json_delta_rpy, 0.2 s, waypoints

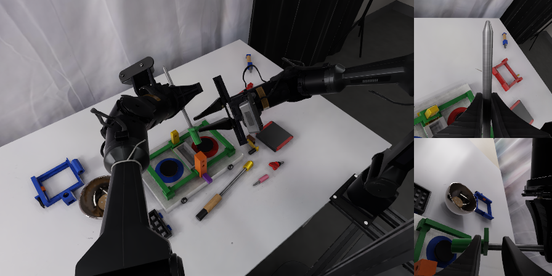R 325 -4 235, 36 88 -31, 72 -5 69, 21. L 400 12 269, 50 -68 -54, -50 -73 47, 8. Camera 0 227 697, 49 -37 -79, -60 -80 0

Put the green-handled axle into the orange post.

{"right": {"position": {"x": 39.8, "y": -30.2, "z": 10.0}, "rotation": {"roll": 2.3, "pitch": 4.4, "yaw": -12.1}, "grip": 0.29}, "left": {"position": {"x": -37.9, "y": 16.2, "z": -50.0}, "rotation": {"roll": -2.1, "pitch": 13.0, "yaw": 2.3}, "grip": 0.00}}
